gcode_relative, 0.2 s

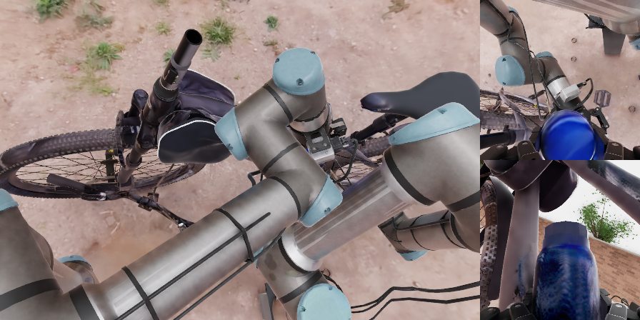R 442 -257 513, 79 61 11, 49 -72 49, 70. L 341 -278 719, -8 -34 -94, -8 94 -34, 63. Camera 77 -2 1422, 35 -13 -93, -16 -98 8

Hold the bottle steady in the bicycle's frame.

T1 G91 G1 X-0.1 Y8.9 Z14.1 A-0.2 B-0.1 C0.1 S29.8
T2 G91 G1 X-0.2 Y0.0 Z-0.3 A0.0 B0.0 C0.0 S22.5
